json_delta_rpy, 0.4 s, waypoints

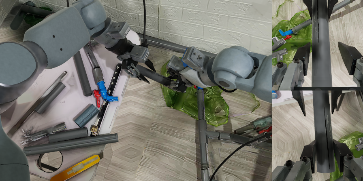R 497 -116 327, 32 40 -86, 84 -54 6, 28. L 524 -62 329, -33 -58 -75, -84 54 -5, 45. Camera 105 31 1196, 39 -4 -92, -11 -99 0

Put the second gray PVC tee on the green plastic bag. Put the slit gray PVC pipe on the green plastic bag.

{"right": {"position": {"x": -5.3, "y": -4.2, "z": -1.9}, "rotation": {"roll": 0.3, "pitch": -0.1, "yaw": 0.3}, "grip": 0.00}, "left": {"position": {"x": 4.0, "y": 6.9, "z": 9.9}, "rotation": {"roll": 0.2, "pitch": -0.3, "yaw": -0.3}, "grip": 0.46}}
